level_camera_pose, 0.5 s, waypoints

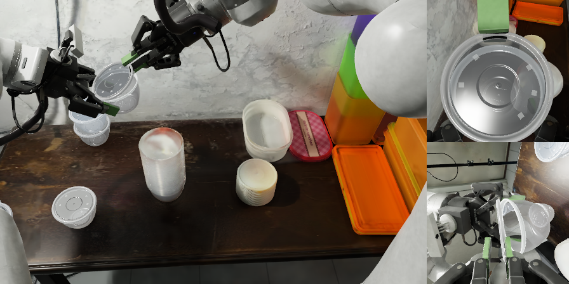R -170 462 638, -84 48 -27, 45 88 15, 21. L -220 547 620, 75 62 24, 31 0 -95, 78. Camera 829, 0 74 67, 100 -1 0
R458616410416548473545588515021 L445637405575562524531500405078

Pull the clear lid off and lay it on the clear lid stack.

R457615409416547472545588514000 L445637405575562525532500405045
